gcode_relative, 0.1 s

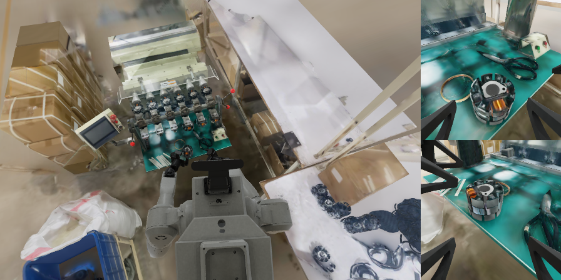R 539 53 71, 50 79 -35, 84 -53 0, 89. L 549 200 106, 86 -39 -35, -41 -91 0, 88. Camera -122 39 1563, 47 -3 -88, -6 -100 0

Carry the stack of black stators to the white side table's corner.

T1 G91 G1 X3.4 Y6.2 Z-6.3 A-0.3 B0.2 C0.7 S89.2
T2 G91 G1 X-11.3 Y5.5 Z13.3 A-0.3 B-0.6 C0.0 S89.7
